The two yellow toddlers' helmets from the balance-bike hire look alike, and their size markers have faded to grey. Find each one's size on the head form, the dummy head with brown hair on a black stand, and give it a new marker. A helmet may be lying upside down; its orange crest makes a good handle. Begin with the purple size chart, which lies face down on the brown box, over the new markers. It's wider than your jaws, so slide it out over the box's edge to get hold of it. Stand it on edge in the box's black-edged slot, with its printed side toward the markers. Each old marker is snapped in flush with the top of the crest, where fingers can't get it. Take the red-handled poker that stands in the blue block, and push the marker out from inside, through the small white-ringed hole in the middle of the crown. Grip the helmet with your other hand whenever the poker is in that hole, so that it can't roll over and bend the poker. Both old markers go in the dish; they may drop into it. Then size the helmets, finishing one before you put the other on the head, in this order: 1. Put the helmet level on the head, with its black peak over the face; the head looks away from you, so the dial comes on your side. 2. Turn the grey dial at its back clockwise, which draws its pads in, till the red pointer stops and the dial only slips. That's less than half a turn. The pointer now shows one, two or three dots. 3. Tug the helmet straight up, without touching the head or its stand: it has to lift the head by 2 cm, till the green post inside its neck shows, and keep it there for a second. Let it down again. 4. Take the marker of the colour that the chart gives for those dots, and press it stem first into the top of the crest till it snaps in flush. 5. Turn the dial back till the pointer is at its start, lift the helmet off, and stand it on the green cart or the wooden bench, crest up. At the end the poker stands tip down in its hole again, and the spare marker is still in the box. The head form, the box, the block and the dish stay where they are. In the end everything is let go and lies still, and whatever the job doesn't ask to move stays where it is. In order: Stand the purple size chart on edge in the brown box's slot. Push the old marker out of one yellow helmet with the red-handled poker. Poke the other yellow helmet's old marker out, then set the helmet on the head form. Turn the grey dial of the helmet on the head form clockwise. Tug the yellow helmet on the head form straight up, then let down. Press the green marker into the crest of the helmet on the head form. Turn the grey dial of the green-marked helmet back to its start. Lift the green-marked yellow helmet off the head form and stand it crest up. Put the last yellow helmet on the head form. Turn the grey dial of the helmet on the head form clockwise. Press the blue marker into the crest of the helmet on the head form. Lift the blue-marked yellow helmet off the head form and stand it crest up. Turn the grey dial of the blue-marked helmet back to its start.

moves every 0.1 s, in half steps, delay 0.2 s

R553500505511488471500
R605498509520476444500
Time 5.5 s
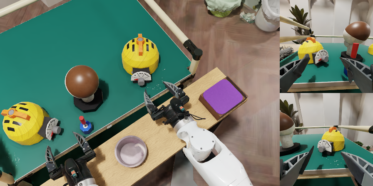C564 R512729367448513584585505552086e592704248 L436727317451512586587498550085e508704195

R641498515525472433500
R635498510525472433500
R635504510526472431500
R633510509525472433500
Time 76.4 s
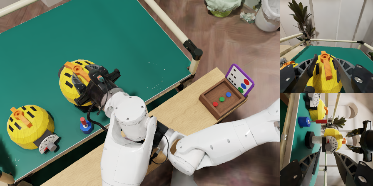C564 R480715341418500558500400500044e602677317 L455688359439533572576499565044e480696242

R482496515500500500460 L484506514500498500460
R493494507500500500460 L492502505500498500460
R498496503500500500470 L499498502500500500470
R499502502501500498477 L500500500500500500470
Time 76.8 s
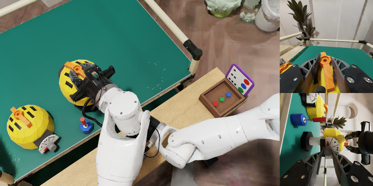C564 R475714345418500557500400499027e598677319 L451690362438533571575500566031e479694244

R499502502501500498477 L500500500500500500470
R499502502500500500477
R499502502469500521490
R499502502439500542490
R502502501426502551490e522542457
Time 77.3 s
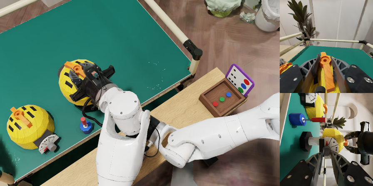C564 R475714345418499557503400503024e598678318 L451690362438533571575500566031e479694244

R502502501426502551490e517540457
R502502501426502551490
R502502501429502550490
R502502501429502550490
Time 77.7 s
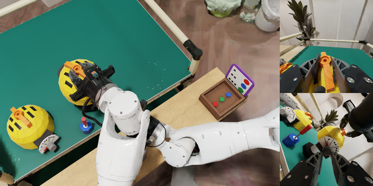C564 R474714345418500557536422551024e601684311 L451690362438533571575500566031e479694244

R501502503429500550490
R501502503427500549490
R501502503427500549490e505528461
R502502501429502550490e505528458
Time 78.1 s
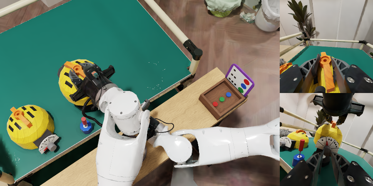C564 R474714345418499557556484581024e603689305 L451690362438533571575500566031e479694244

R502502501429502550490
R502502501429500550490
R501502503427500549490
R501502503427502549490
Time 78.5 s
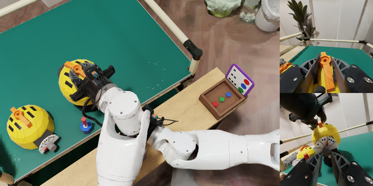C564 R474714345418499557552540575024e604693299 L451690362438533571575500566031e479694244

R502502501427502549490e497528448
R502500501459502529490e498520461
R501500503489502507490
R501500503500500500517
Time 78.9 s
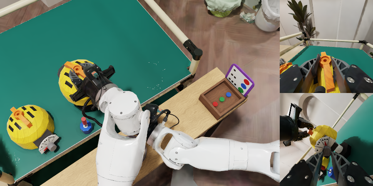C564 R474714345418500557530585544024e604697293 L451690362438534571575500566031e479694244

R502500501500500500517
R502500501500500500515
hold
hold
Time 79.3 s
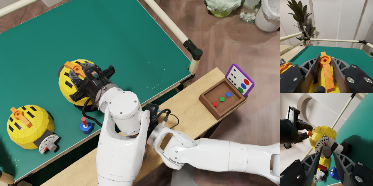C564 R475714345418499557529586542039e604697291 L451690362438534571575500566031e479694244

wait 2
R515500488
R531500477
R540502473
R540502470
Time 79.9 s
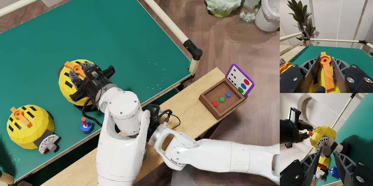C564 R477714343418499557529586542040e605697290 L451690362438533571575500566031e479694244

R523500481
R507500493
hold
hold
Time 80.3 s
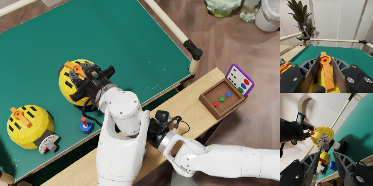C564 R483715339418500557529586541040e611695289 L451690362438533571575500566031e479694244

hold
L500490500
L500480500
L500470500
L499462502
L497462501
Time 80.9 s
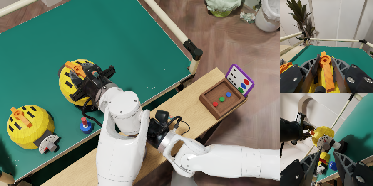C564 R483715339418500557529586542040e611695289 L451689362438535571576501565031e479694244

L497464501
L497472501
L496482502
L497488501
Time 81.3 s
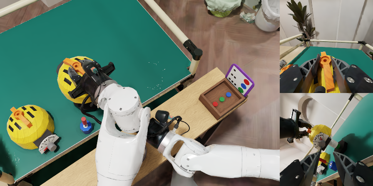C564 R483715339418500557529586542040e611695289 L451685362439535571576501565031e479693246

L499488502
L499488502
L499488502
L499492502
L500494500
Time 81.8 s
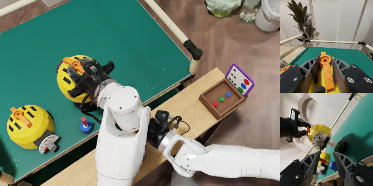C564 R483715339418500557529586542040e611695289 L451683362438534571575500566031e479693246

L500496500
hold
hold
hold
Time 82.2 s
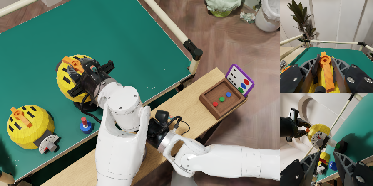C564 R483715339418500557529586542040e612695288 L451683362438534571575500566031e479693246

R529506483522508483500
R558512468543514465500
R584536474515536465500
R598544497485560474500
R602544499473568479500
R605544506472570480500e470538404
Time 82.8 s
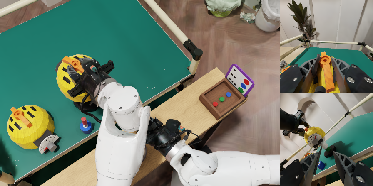C564 R496718338433506574555570545040e616694285 L451683362438534571575500566031e479693246

R608540512470558477500e479526419 L500512500
R613540516467548473500 L500524500
R617524523468530468495 L500536500
R617518523463516468495 L500540500
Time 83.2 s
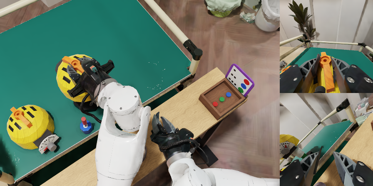C564 R518727340474531591578563501040e613699271 L451683362438533571575499566031e479693246

R625504533463500465490e571456504 L500536500
R626498536461486464493e584440509 L501530498
R634494538458480465493 L501522498497500501514
R636488542457476464500 L501516498497500501514
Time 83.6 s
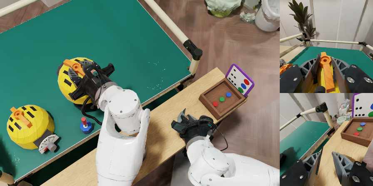C564 R545732345491564576592534482030e625690273 L451688362438533571575499566031e479694244

R633488544459474463500 L517498476499500502513
R629490547463474465500 L538488450
R589514534475486475500 L518504441496504500500
R552532523490496486500 L485522441493504496500
